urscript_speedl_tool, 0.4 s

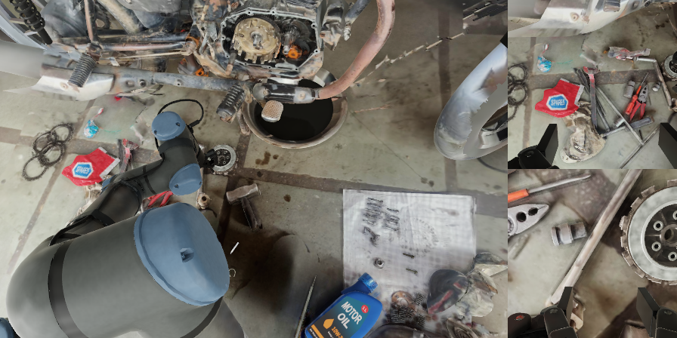R -277 890 381, 0 100 1, 88 0 48, 59. L -608 443 283, 9 86 50, 97 4 -24, 88. Camera 971, -11 91 40, 99 12 0

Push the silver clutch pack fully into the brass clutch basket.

speedl(in_tool([0.072, 0.058, 0.024, 0.01, -0.02, -0.02]), a=5) # right
rq_move(86) # right
speedl(in_tool([0.000, 0.000, 0.000, 0.00, 0.00, 0.00]), a=5) # left
rq_move(0) # left
